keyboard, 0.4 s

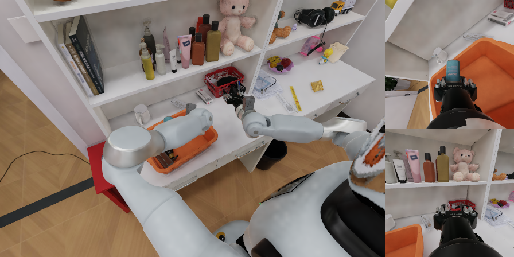R 189 627 748, -21 17 96, 98 0 21, 56. L -130 764 583, -52 74 42, 85 51 14, 55. Camera 895, 0 79 61, 100 0 0

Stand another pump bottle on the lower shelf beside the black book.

L> a37 r62 w12 i2 e28 j17 x41
